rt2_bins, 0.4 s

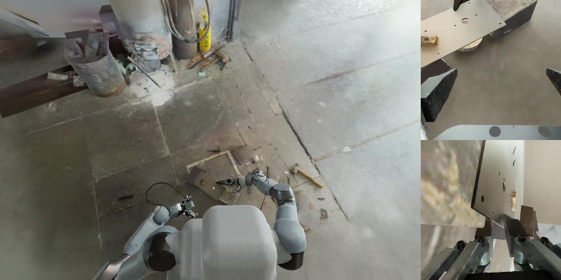R 358 -4 62, 0 95 -30, 1 30 95, 15. L 203 134 136, 26 -66 -71, -92 -38 1, 101. Camera 60 58 1499, 41 -1 -91, -1 -100 0

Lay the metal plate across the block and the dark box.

0 129 126 128 128 128 129 174 128 128 128 128 128 128 0
